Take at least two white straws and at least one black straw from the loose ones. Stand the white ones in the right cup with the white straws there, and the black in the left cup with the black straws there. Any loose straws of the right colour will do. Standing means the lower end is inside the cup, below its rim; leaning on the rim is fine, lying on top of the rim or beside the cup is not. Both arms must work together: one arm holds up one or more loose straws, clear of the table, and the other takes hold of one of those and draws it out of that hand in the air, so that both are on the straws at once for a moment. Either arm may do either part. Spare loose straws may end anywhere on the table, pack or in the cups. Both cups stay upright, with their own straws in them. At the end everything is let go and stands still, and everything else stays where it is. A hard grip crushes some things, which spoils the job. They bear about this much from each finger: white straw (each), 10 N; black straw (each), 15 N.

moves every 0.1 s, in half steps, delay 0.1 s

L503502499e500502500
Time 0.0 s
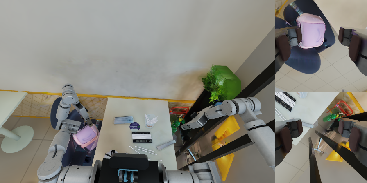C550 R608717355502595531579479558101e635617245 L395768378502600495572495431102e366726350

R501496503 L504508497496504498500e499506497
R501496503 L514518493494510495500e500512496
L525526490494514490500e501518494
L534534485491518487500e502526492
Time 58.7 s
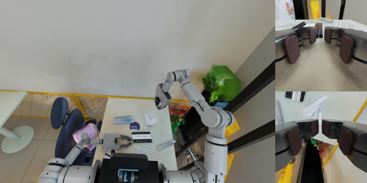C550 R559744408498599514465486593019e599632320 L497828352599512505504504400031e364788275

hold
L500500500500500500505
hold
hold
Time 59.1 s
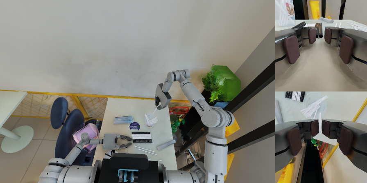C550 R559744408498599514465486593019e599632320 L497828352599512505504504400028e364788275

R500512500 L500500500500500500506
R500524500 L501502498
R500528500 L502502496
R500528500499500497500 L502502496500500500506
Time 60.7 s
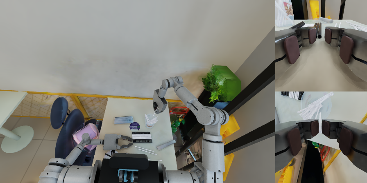C550 R558763408502599512465489593019e596638325 L499828352599512505504504400033e365788274

R497528501 L507500499
R500530500499500497500 L506500501500500500505
R498530499 L506500501
R497520501 L505500498
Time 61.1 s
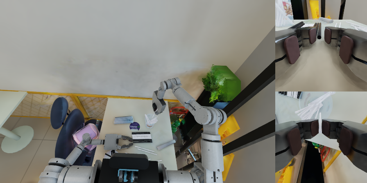C550 R557769408503599512464489593019e594639327 L501828351599512505504504400028e366788274

R497520501498500499500 L507500499500500500506
R497526501 L509502500
R497530501499500497500 L509500500
R497528501 L509500500500500500506
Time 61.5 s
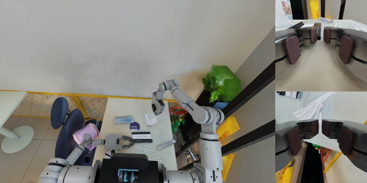C550 R556773408504599512464491593019e593642328 L502828351599512505504504400029e366789274

R498524499 L506500501
R498524499499500497500 L506500501
R497526501 L509500500
R497530501 L511500501
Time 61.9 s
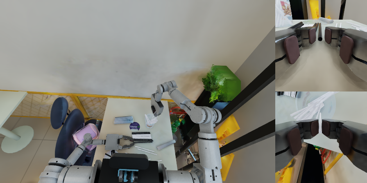C550 R556779408505599511464492593019e591644330 L504828351599512505504504400029e367789275

R500524500499500497500 L508500502
R498522499 L505500498
R497524501 L504500500
R500516500 L504500502498500499496
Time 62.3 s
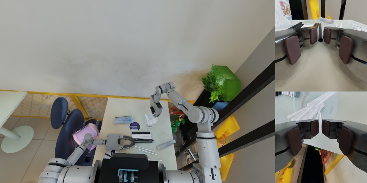C550 R555784409507599511464492593019e589647332 L505828351599512505504504400029e368789275

R500506500 L501500503498500499488
R500500500498500499527
R500496500498500499527
R500496500500500500509
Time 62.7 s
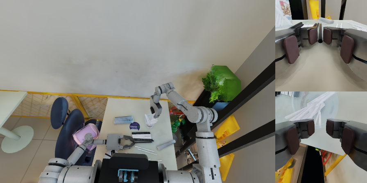C550 R555785409507599510464493593042e589648333 L506828352599512505504504400020e368789275

hold
R500494500 L500498500
R500490500 L502496501
R500482500500500500511 L500496500
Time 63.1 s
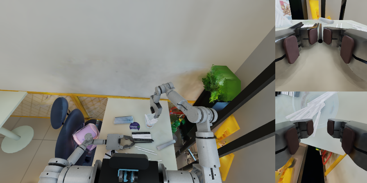C550 R556784408507599510464493593045e589647332 L506828352599512505504504400020e368789275

R499476502500500500511 L500494500
R499476502 L500492500
R500478500 L498494499
R500480500 L498496499
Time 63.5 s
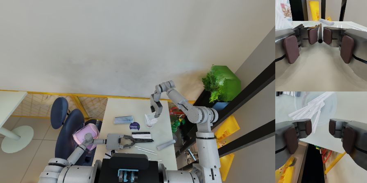C550 R556780409508599510464493593054e589646331 L506826352599511505504504400020e368789275

R499482502 L500496500
R499488502 Le489496504
R500484500500500500540 L501488498e484494501
R500476500500500500540 L500478496
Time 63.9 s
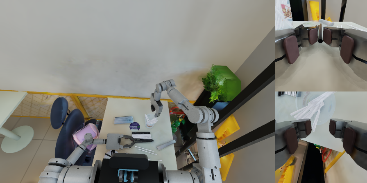C550 R556777409508599510465493593067e589645331 L506825352599512505504504400020e367789275

R499470502500500500522 L500474496
R499470502500500500507 L500476496
R500472500 L499476497
R500484500 L499486497
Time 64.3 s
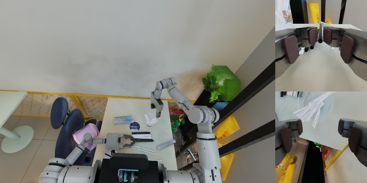C550 R556771409508599510465493593101e589644330 L506820352599511505504504400020e364788275

R499494502 L500496500
hold
hold
hold
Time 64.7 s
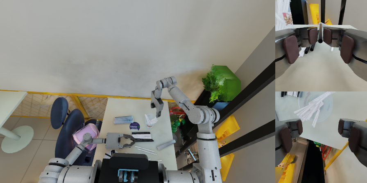C550 R556769409508599510465493593101e588643329 L506819351599511505504504400020e363788275

hold
L501498498e499500502
L503492499497502501500e500500509
L503482499492506498500e505500522
L505472498487510498500e506498534
L506466501485510499500e509496542
